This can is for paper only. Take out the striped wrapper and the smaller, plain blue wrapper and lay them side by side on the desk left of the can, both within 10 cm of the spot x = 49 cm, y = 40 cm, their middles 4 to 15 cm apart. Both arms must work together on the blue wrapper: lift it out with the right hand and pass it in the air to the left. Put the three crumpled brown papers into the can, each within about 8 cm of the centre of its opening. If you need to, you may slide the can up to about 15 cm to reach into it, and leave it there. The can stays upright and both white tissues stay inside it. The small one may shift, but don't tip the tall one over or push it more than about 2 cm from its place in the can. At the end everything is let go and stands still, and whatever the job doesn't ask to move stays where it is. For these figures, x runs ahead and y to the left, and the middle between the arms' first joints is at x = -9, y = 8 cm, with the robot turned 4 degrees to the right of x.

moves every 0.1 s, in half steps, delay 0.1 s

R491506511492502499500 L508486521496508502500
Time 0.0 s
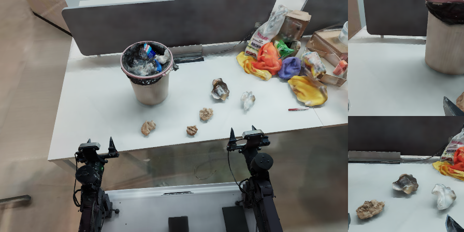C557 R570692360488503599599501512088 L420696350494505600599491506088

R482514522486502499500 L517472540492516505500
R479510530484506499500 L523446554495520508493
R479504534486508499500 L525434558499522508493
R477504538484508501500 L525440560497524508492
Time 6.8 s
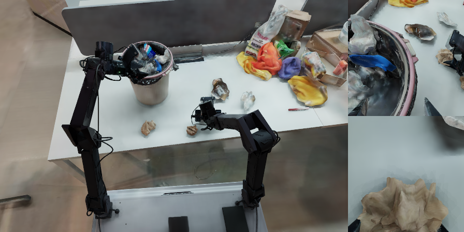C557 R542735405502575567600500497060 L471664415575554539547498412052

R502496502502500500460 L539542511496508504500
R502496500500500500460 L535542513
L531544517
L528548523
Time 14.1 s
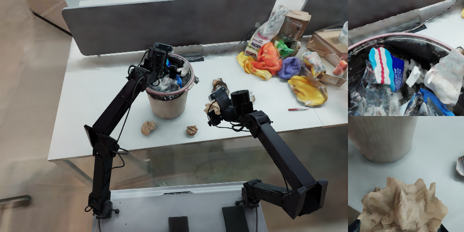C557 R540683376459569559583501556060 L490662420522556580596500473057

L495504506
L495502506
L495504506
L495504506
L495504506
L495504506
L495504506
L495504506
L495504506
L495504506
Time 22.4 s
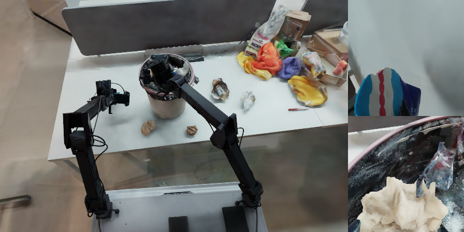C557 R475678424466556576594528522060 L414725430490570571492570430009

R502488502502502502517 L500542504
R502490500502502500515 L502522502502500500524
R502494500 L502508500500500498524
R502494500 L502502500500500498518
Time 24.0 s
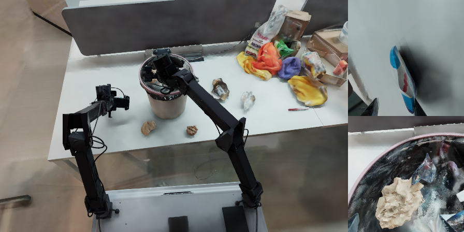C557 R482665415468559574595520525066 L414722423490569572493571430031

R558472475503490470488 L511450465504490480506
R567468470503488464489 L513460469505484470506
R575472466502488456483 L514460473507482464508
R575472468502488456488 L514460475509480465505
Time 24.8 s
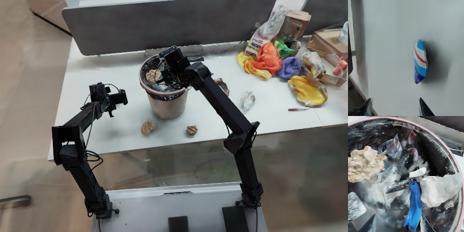C557 R499658407480568571591487539038 L416708416494565576523575438044

R535486487502496482500 L509484489504492482500
R525498494499498488500 L509488489503494484505
R516508501499500492500 L509488489501496486505
R514512501497500494500 L509486491503496486500
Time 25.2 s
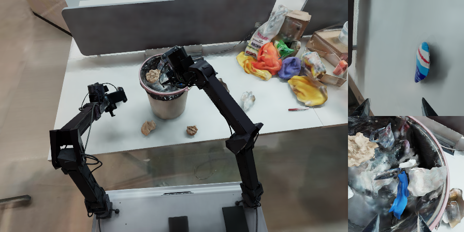C557 R504658405484570569588478542035 L417705414495563577535574442050

R510512501497500494500 L509486493503496486500
R508510501 L507488493503496486500
R508514501496500496500 L507488493503496488500
R508512503496500496500 L509488491503496488500
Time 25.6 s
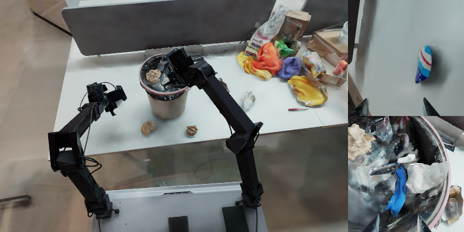C557 R505661405486572567587477544035 L417702413496562578541573445050

R506502503 L507494495501498492500
R506502501 L506498497
R504500498 L506500497
R504498498 L506500497
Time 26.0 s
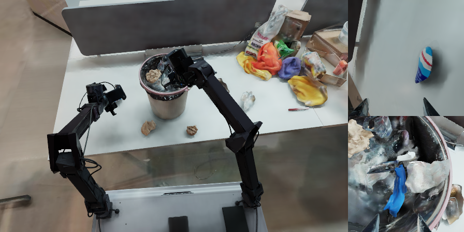C557 R505662406486573567587477544035 L417701413496562579543572446050

R504498498 L504498496
R504498498 L504498498
R504498498 L506500499
R504498498 L506498499
R504498498 L504498498
R504498498 L504498498
R504498498 L504498498
R504498498 L506498499
R504498498 L506498499
R504498498 L504498498
R504498498 L504498498
R504498498 L504498498
R504498498 L504498498
R504498498 L504498498
R504498498
R504498498
hold
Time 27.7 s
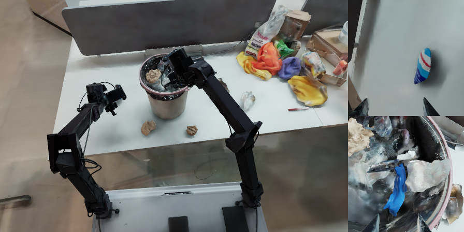C557 R505662406486573567587476544035 L418701413497562578544571446050

hold
R502496500
R502496500
R502496500
R499518514498506500500
R498538526496510500500
R495552534494512497500
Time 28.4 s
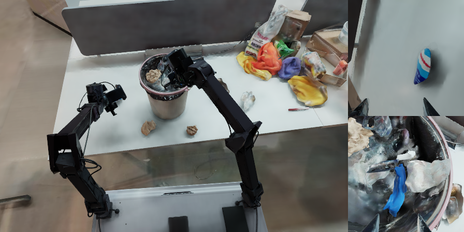C557 R505664407488574566587476543035 L418701413497562579544571446050

R495550534494510499500
R495538530496508500500
R496530526
R496530524498502502500
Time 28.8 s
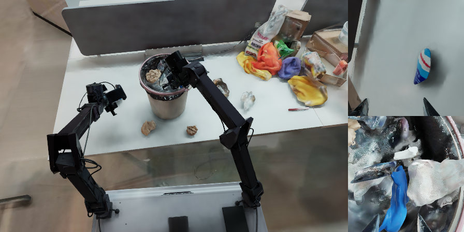C557 R505672412492577564589476540035 L418701413497562578544571446050

R494532524496502502500
R495522516
R497512506
R498500500500500502465
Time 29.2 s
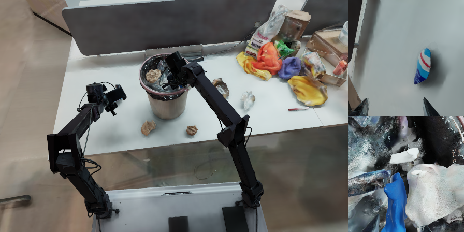C557 R505677416493578563589477539035 L418701413497562578544571446050

R496500500500500502465
R496498500500500502479
R496498500500500502490
R496500500500500502491
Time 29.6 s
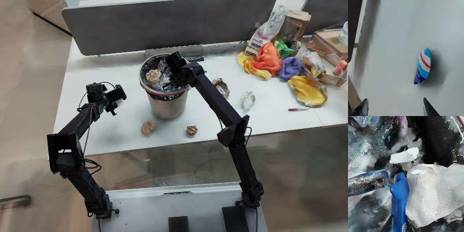C557 R505677416493578563589477539009 L418701413497562578544571446050

R496504500498500500492
R496504500500500500492
R499476492506500501492
R499446486516500503492
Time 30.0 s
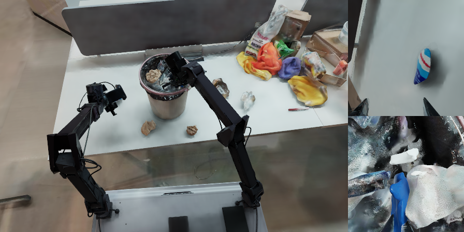C557 R504677415493578562589477539008 L418701413497562578544571446050

R500402478526500506492
R502376476534500507492
R501418486524500504492
R500464496512500501492
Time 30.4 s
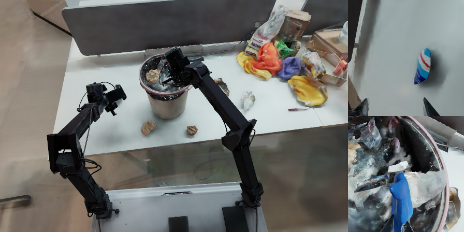C557 R504661412490568573590474536008 L418701413497562578544571446050

R500496504
R500504502
hold
hold
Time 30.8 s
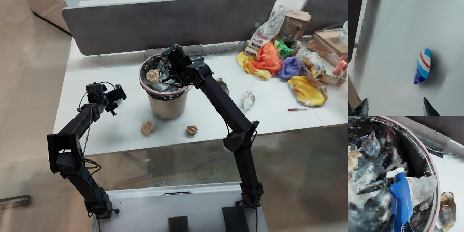C557 R505659411490566574590474536008 L418701413497562578544571446050

hold
hold
R496498498504492504493 L513490493499506492500
R495498492505484507493 L527482484499512486500
R487492485507472513493 L542468478498522480500
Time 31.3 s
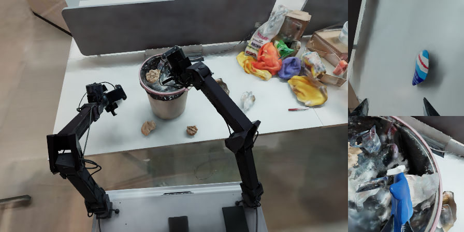C557 R505661411489566574589473538008 L420700412500562578545570444050

R484484480511466517493 L551462472496526476500
R482486478512460519493 L557460469494528471500
R480488478512458519493 L557458467494530471500
R480486478512458519493 L559458467494530471500
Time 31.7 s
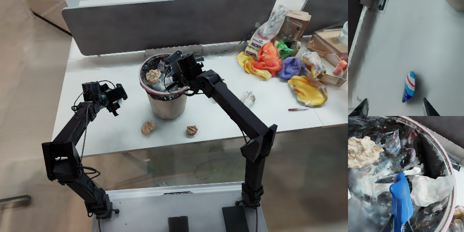C557 R503661406465560571580480556008 L430692406526562575546560435050

R480486476513458517493 L559458467494530471500
R480488474511456517493 L559458467495530469500
R480488474511456517493 L559456465495530469500
R478488472511456517493 L559456465495530469500
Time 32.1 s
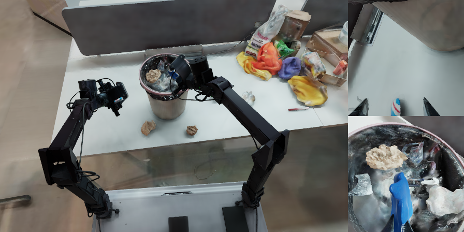C557 R501661402443553563566484573008 L441684400549557566543550425050

R481488470513456517493 L559454465495532469500
R481488468512456519493 L559456465495532469500
R481488468510456519493 L559456463495532469500
R481488468511456517493 L561456463494532471500
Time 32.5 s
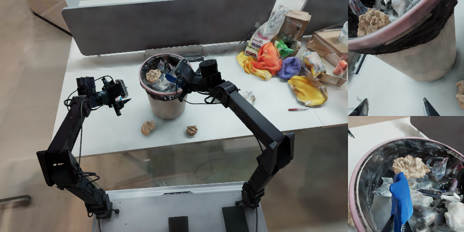C557 R499660398426544551551486585008 L450677395568548556538541417050

R483490466511456517493 L561454463495532469500
R485492465511456517493 L559456465493532469500
R485494465511456517493 L557460465493532469500
R485494467511454517493 L557458465493532469500
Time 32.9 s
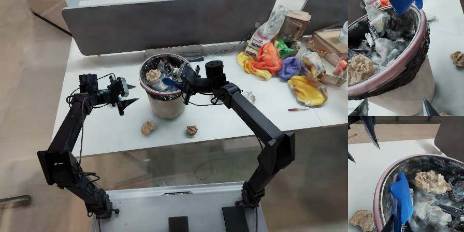C557 R497659392410532531527485595008 L462667388586533538527532409050

R485500467511454517493 L557456465495532469500
R487504467509456517493 L559456469494528471500
R487502465509456517493 L561460473496526474500
R492500475505470512493 L540478483495518484500
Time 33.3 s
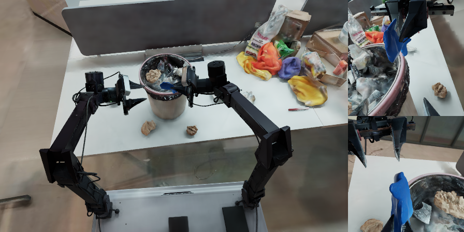C557 R495660388403522511507482598008 L472660383595520523517526405050

R494500477505472510493 L537490493497510490500
R494498479505472510493 L540498502499506494500
R494500477505472510493 L544500504498506496500
R497498484503480506493 L526502506
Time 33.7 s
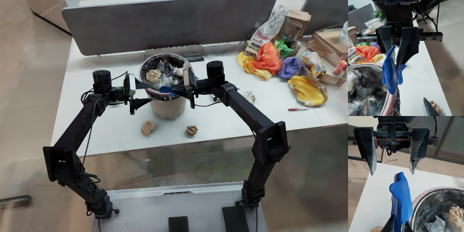C557 R494660385401516496493479598008 L480658381598513515512524403050

R499494490502488504493 L517506510
R501498494500494502493 L519504510
R501500494 L521506510
R501500494 L519506510
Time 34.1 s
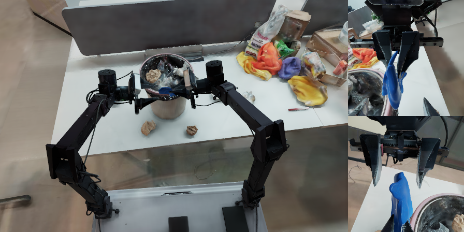C557 R493660384401514492488477597008 L484658381598513514511523403050

R501500494 L515506511
R501500494 L515506509
R501500494 L515506509
R501500494 L513504509
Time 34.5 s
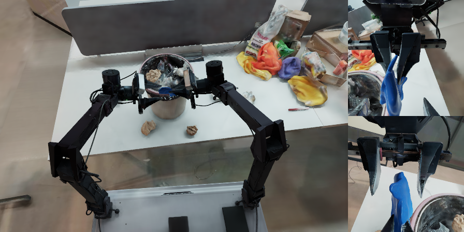C557 R493660384401514491488477597008 L487658381598513514511522403050

L507506509
L501504508
L499502506
L499504506
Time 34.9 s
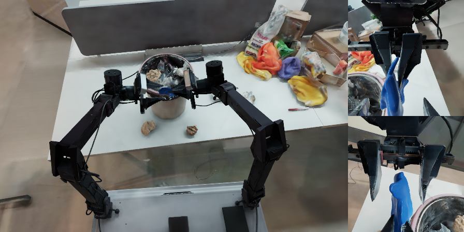C557 R493660383401513490488477597008 L488659382598513514511522403050

L501504506
L499504506
L499504506
L499504506
L499504506
L499504506
L499502506
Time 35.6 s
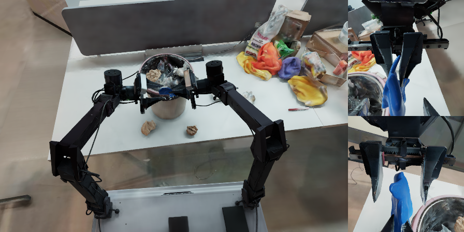C557 R493660383401513490487477596007 L489659382598513514511522403050

hold
hold
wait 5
L506502501
L512502499
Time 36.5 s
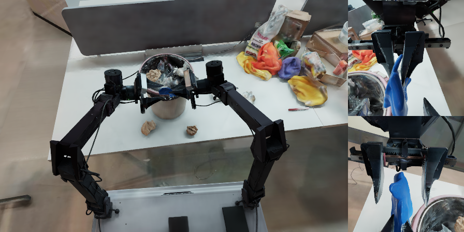C557 R493660383401513490487477596007 L489659383598514515511522403050

L516502497
L514502497
L506504499500500500460
L502506500498498500460
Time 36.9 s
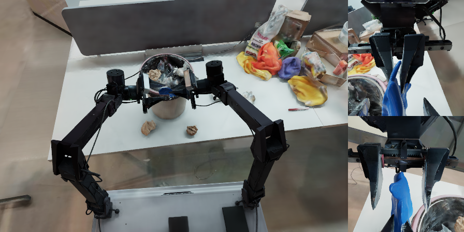C557 R493660383401513490487477596007 L491659383598513515511524404038

L500506500498500500463
L500504500498500500482
L500500500500500500490
L500500500500500500490
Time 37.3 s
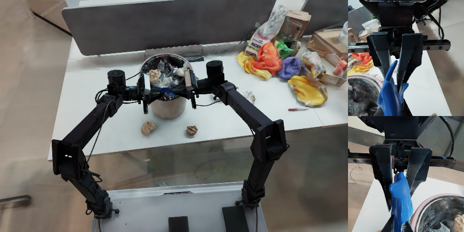C557 R494660383401513491488477597007 L491659382598514514511523403010

L498500500500500500491
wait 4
R500500500500500500528
R500498500500500500528
R500500500500500500521
hold
hold
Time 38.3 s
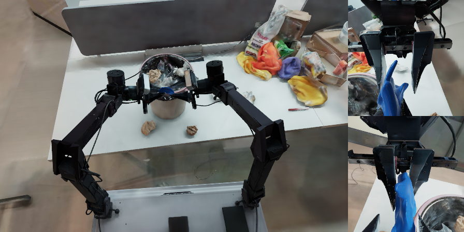C557 R494660383401513489487477596034 L491659383598514515512523403010

R500500504
R500500504
R516498505 L476498494
R532496507 L453494492
R544496506 L433492490
R546494504500504498500 L429494488500500502491
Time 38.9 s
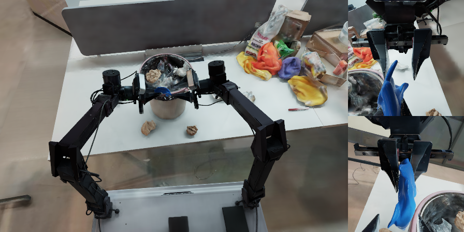C557 R498661384401513490487479597034 L483659382598514516512522403010

R544494500500506498500 L428502496501496506491
R544498498500508498500 L430508502503492510491
R533512495497512494505 L435520510505490514491
R523526492493516491505 L438530517504488518491
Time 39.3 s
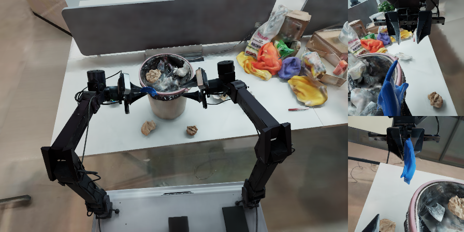C557 R507661384401515494491481598036 L470659383596518521517525404010

R515534493491522489507 L440542521502486520491
R514534495493526487500 L440548523502484520491
R514534499493526487506 L442548523504484520491
R512534497491526487500 L444548525504484520491
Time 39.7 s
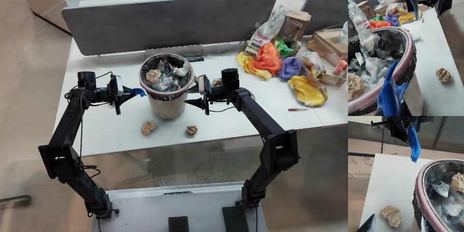C557 R509667381402521504501486599043 L460665387591528530522528407010

R512536497491526487506 L444548525504486520491
R512536497491528487500 L444550523502484520491
R514536497493528489506 L442552523502484520491
R514536497491528489500 L444550523502484520491
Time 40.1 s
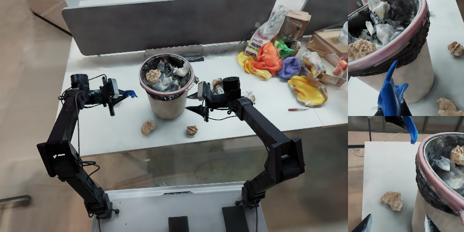C557 R512676379406530518516493598050 L448675392582539541528534410010

R514534499491526487506 L442552525502484520491
R514534499491526487500 L444552523504484520491
R514538497491528487506 L444552523504484520491
R516538497491528487500 L442550525504484520491
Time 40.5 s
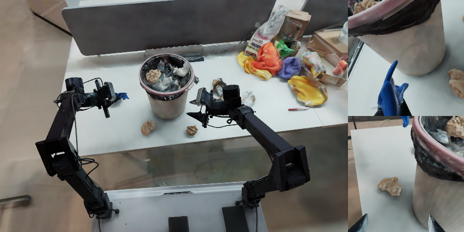C557 R514683377413540528530498595057 L437684396572548549533539414010

R516536499493528487506 L442550525504484520491
R516534499493528489500 L442550525504484520491
R516536497491528489506 L442550525502484520491
R516534499491528489500 L440550525502484522491
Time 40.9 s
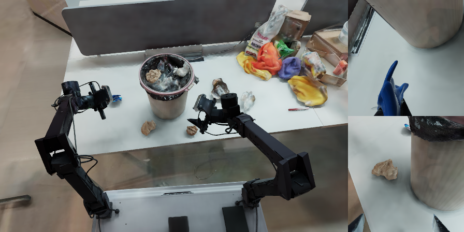C557 R517690375420547537542501591063 L428691400562555556535545418010

R518534500491528487506 L440550525504484522491
R518536498491528487500 L442550525504484520491
R518538496491528487506 L442550525504484520491
R518540496491528487500 L440548525504484520491
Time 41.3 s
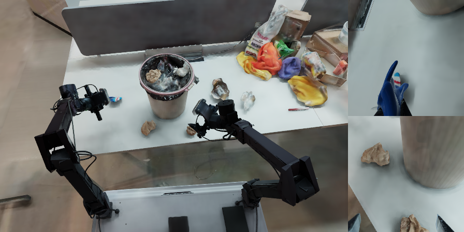C557 R519697373430556544555503583070 L417700404548561563537551422010

R520538498491528487506 L440548525504482520491
R520538498491528487500 L440548525504482520491
R520538496491528487506 L440548525504484520491
R520536496491528489500 L438548525504484520491
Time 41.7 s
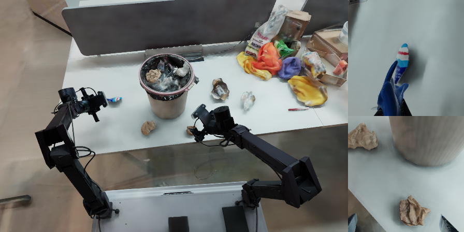C557 R522705371442565550567503574077 L406709408534565568538557427010

R518536496491528489505 L444552523504484520491
R518534498493526489500 L448554523502486518491
R514538501495522490500 L466560523503490512491
R512540505495520492500 L478564520501494508491
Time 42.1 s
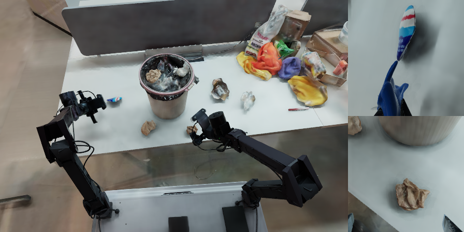C557 R524712369453571552576502565082 L397719412521567572538562431010

R505542512499516494500 L491552513
R500540518502512496500 L495542506
R499522516504508498500 L498522502502500502529
R501502512504506500500 L500510502502500500529
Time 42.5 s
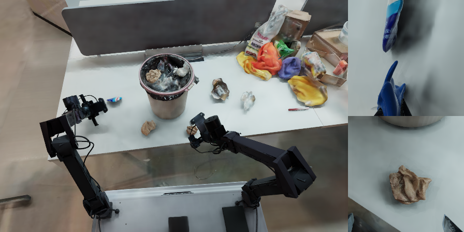C557 R525721369460575552580502560082 L395728414518567572538563432013

R501494512504504500500 L500502502502500500522
R501496510 L500502500502500500505
R501494508
R503492510 L502504498
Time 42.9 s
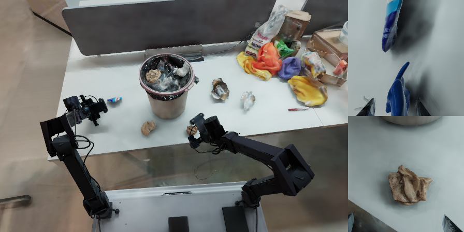C557 R525721369460575552581502559082 L395729414518566573538564433037

R503494508
R501492508 L498484482
R501492508 L493462463
R503494508 L499444448498498498500
